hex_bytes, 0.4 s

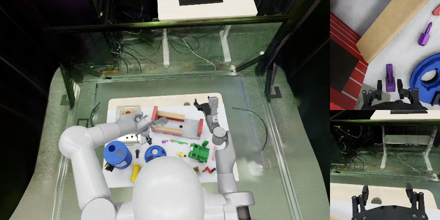R 195 1005 547, -19 27 95, 98 -1 19, 70. L -135 1188 373, -1 100 0, 57 1 -82, 30. Camera 1229, -2 90 43, 100 2 0

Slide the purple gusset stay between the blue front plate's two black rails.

800800800800800800000801807851800800800968
